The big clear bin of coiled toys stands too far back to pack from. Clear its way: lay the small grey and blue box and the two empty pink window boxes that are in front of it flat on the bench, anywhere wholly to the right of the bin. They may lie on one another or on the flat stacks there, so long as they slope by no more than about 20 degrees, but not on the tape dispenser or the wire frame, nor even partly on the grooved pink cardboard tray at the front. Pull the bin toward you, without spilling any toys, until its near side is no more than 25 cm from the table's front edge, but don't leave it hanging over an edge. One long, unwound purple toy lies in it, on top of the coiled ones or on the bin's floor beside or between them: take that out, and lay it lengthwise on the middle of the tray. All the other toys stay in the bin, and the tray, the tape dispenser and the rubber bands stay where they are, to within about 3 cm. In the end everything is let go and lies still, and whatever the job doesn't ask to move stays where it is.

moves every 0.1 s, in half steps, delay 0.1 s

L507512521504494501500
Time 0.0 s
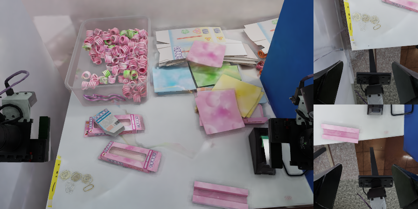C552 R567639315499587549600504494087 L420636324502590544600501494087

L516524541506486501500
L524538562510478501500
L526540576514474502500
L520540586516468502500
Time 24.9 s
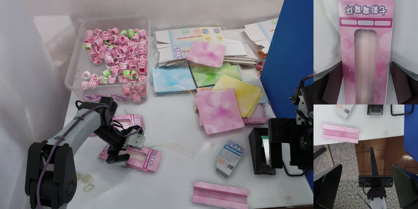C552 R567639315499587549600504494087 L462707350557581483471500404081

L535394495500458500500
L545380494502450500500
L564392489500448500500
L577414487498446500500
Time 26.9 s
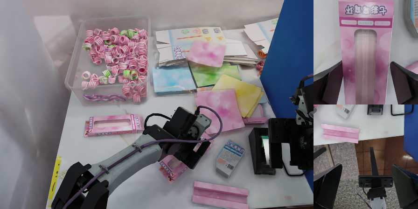C552 R567639315499587549600504494087 L518699349538584538572499431081

L510514516509476495500
L509520509508482497500
L510516503507488497500
L510514501506492499500
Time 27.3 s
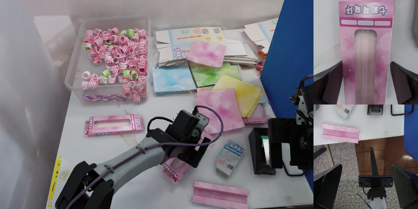C552 R567639315499587549600504494087 L518702352536583543578499437081

L510510501507494497500
L510512503507494497500
L508514501504494499500
L508516501504494499500
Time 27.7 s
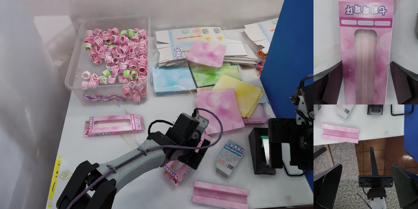C552 R567639315499587549600504494087 L518705352536583544578499437081

L508512501504494499500
L508506501504494499500
L508500501506494499500
L508496501506496499500
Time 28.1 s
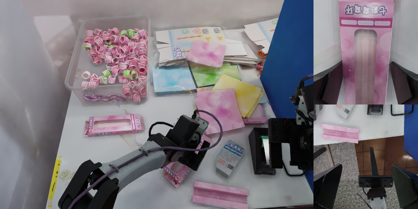C552 R567639315499587549600504494087 L518707352536583543578499437081

L508496499506496499500
L508494499504496499500
L506494499
L504494499
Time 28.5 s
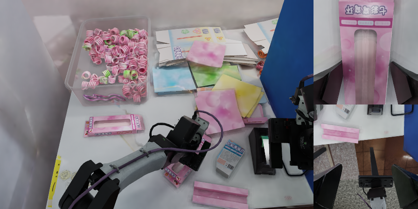C552 R567639315499587549600504494087 L519707352536582545579500438081

L500494502
L500494502
L500494502
L500494502
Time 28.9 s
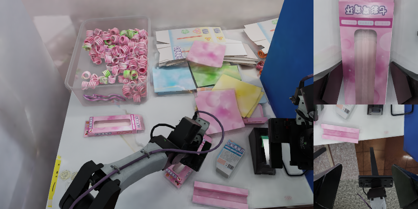C552 R567639315499587549600504494087 L519707352535582546579500439081

L500494500
L500494500
L500494500
L500496500
L500496500
L500496500
L500496500
L500496500
L500496500
L500496500
L500496500
L500496500
L500496500
L500496500
L500496500500500500514
L500496500500500500507
L500496500500500500506
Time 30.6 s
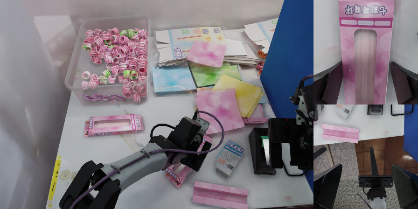C552 R567639315499587549600504494087 L519707352535582546579500439086

hold
L500496500
hold
L502472502505500497500
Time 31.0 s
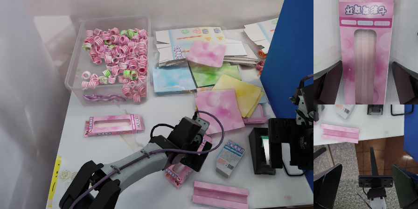C552 R567639315499587549600504494087 L519707352535582546579500439086

L503448505507500493500
L505424509512500490500
L505408511514498488500
L489416521513492492500
L473428533513484494500
